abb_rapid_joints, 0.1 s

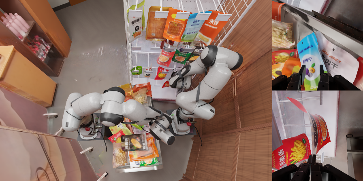R joints -34 28 23 -162 -8 205 89, 416 -401 100, 33 16 -93, -94 15 -31, 3. L joints -91 46 -14 -100 38 113 -69, -30 -132 87, 50 29 -82, -71 -39 -58, 32. Camera -244 9 1275, 42 -3 -91, -5 -100 1
T_ROB_R: MoveAbsJ [-34.3,27.7,23.2,-162.1,-8.5,205.0,89.5], vmax, fine, tool0;
T_ROB_R: g_MoveTo 2.7;
T_ROB_L: MoveAbsJ [-91.4,46.4,-13.6,-100.5,37.8,112.9,-68.6], vmax, fine, tool0;
T_ROB_L: g_MoveTo 32.2;

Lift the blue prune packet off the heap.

T_ROB_R: MoveAbsJ [-32.9,29.1,22.9,-159.0,-7.4,204.0,89.6], vmax, fine, tool0;
T_ROB_R: g_MoveTo 0.1;
T_ROB_L: MoveAbsJ [-94.5,52.3,-10.5,-96.9,39.7,112.5,-70.8], vmax, fine, tool0;
T_ROB_L: g_MoveTo 31.9;
